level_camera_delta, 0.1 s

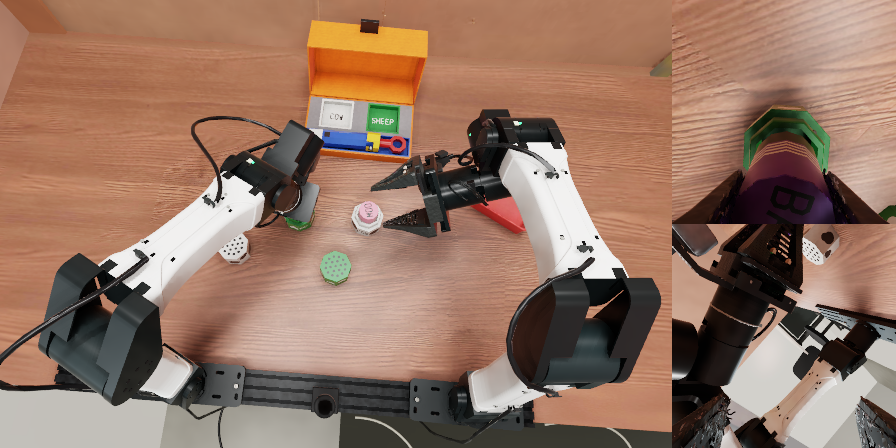R 80 589 226, -92 38 -10, 34 65 -68, 62. L -71 718 286, 9 95 29, 95 0 -30, 37. Camera 814, 1 95 32, 100 -1 0

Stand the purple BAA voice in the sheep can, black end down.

R500500500500500500501 L499512498497500502494
